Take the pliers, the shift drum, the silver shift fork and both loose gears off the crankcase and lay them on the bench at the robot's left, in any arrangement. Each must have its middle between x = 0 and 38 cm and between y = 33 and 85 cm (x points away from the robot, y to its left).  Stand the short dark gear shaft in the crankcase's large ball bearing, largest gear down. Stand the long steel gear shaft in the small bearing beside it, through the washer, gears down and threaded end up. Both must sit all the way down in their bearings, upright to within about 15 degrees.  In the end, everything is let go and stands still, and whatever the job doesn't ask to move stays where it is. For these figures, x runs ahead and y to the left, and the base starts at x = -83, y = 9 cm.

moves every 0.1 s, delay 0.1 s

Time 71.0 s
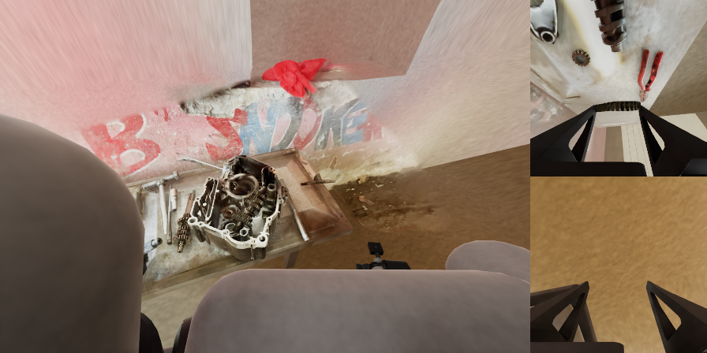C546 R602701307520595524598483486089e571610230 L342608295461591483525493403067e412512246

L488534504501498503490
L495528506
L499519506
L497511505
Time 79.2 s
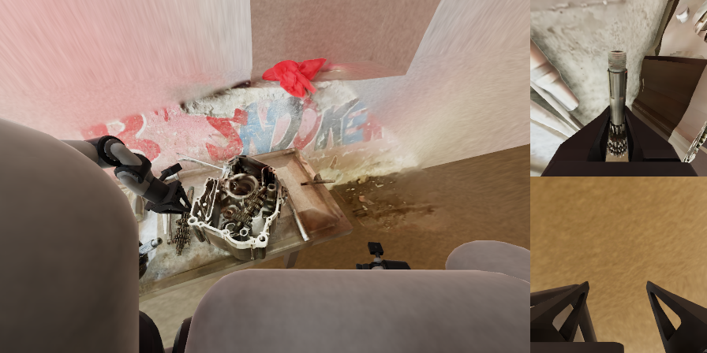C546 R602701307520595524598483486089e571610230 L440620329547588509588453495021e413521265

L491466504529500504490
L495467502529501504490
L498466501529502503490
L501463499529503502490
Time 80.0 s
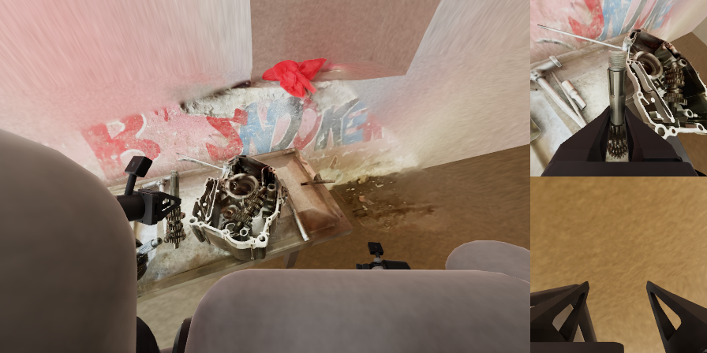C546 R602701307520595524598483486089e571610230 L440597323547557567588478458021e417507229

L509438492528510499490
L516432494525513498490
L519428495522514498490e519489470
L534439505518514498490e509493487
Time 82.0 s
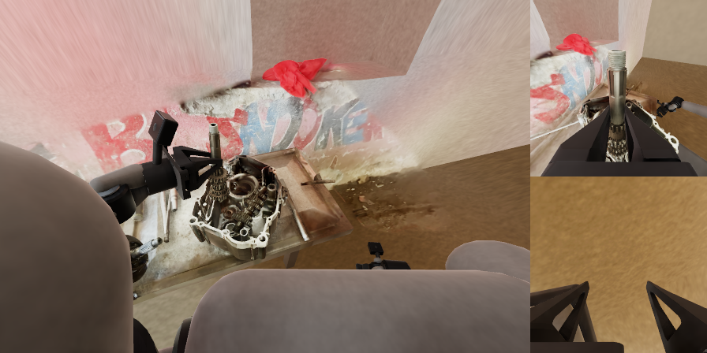C546 R602701307520595524598483486089e571610230 L473568328575521562564499423021e416507230

L500496501
L500497501
hold
hold
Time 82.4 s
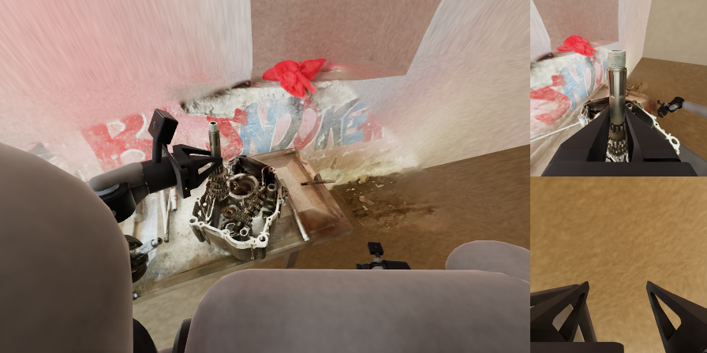C546 R602701307520595524598483486089e571610230 L473567328575521563564500423021e416508232

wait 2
L501511501503501495490
L502520503506501491490
L502525500501500493490
L501526496497500498490
L501517498
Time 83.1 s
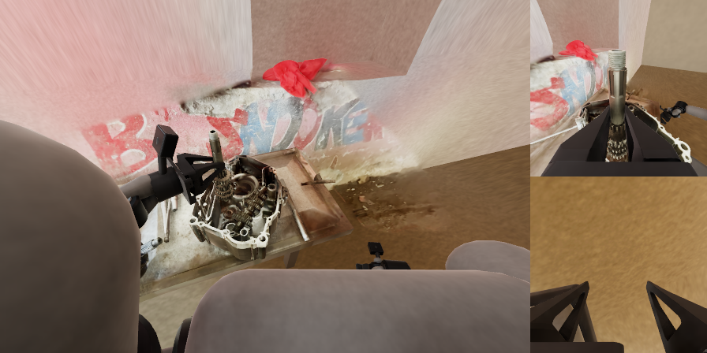C546 R602701307520595524598483486089e571610230 L474573329577511563563499423021e413512240

L499516500
L500516498
L501511498
L500511498
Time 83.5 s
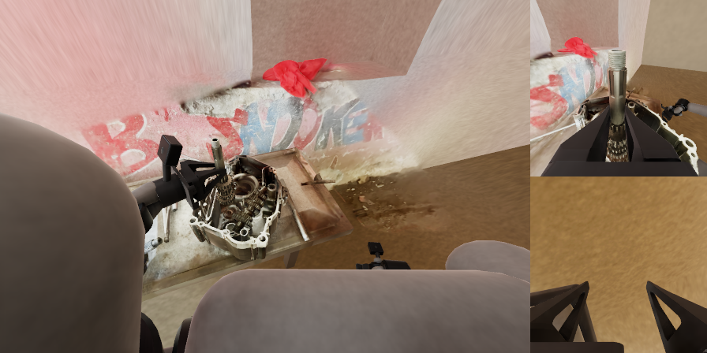C546 R602701307520595524598483486089e571610230 L474577330577511563564500423021e412514244

L500510497
L499512497
L499512497
L500510497
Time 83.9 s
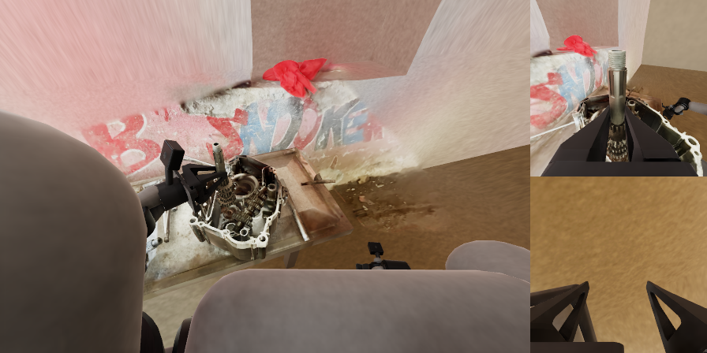C546 R602701307520595524598483486089e571610230 L473580330577511563564500423021e412515246

L500507497
L500504497
L499504498
L499504497
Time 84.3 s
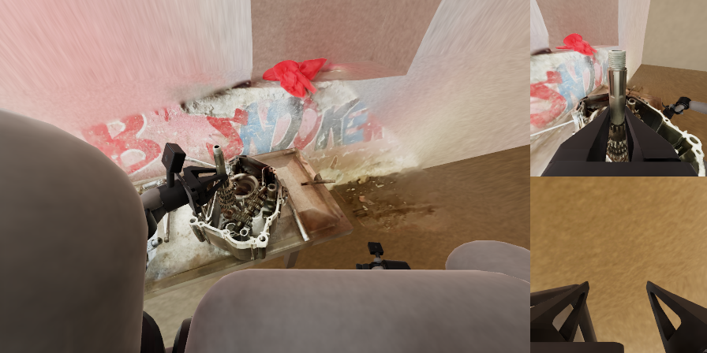C546 R602701307520595524598483486089e571610230 L474581330577511563564500423021e412516247

L499504497
L500503498
hold
hold
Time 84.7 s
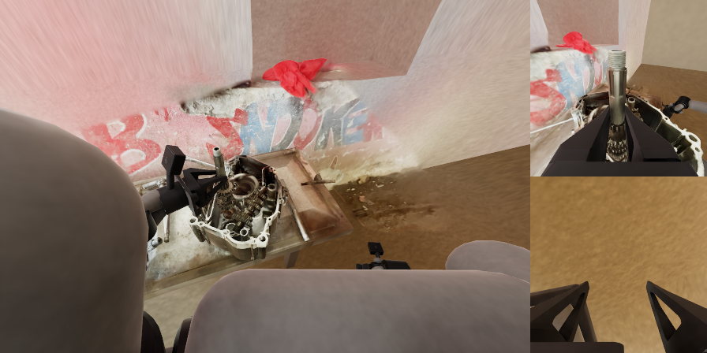C546 R602701307520595524598483486089e571610230 L473582329577511563564499423021e412516247

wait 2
L501503500
L502506500
L502508500
L501507500
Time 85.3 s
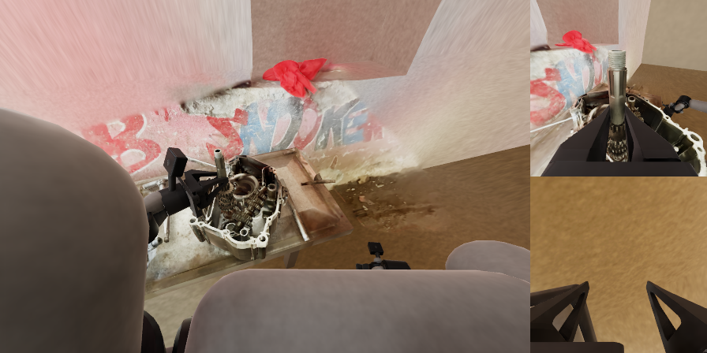C546 R602701307520595524598483486089e571610230 L474584329577511563564499423021e411517248

L500504500
L500504500
L500505500
L501504500
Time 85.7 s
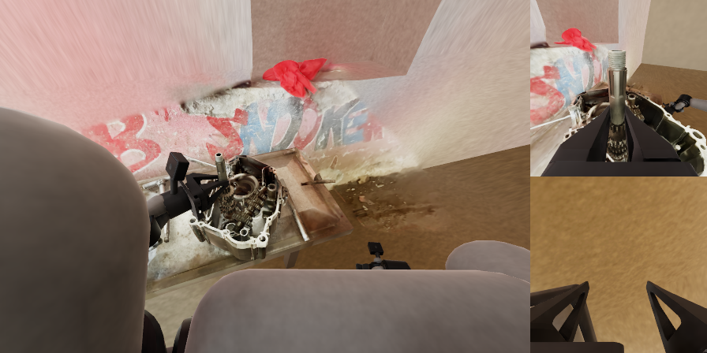C546 R602701307520595524598483486089e571610230 L474586329577511563564499423021e411519250

L501503501
L500502501
hold
hold
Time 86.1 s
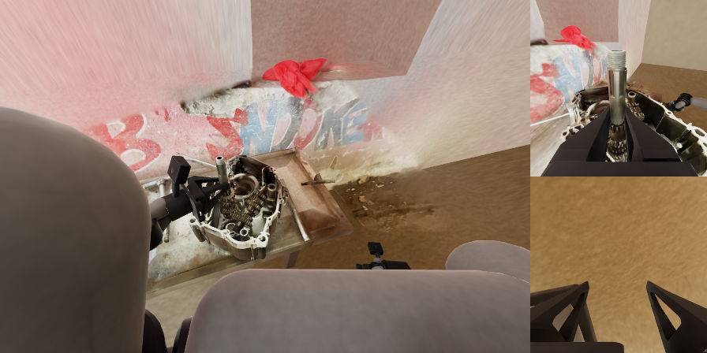C546 R602701307520595524598483486089e571610230 L474588329577512563564498423021e411520252

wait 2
L500500501
L500501502
L500503502
L500505501
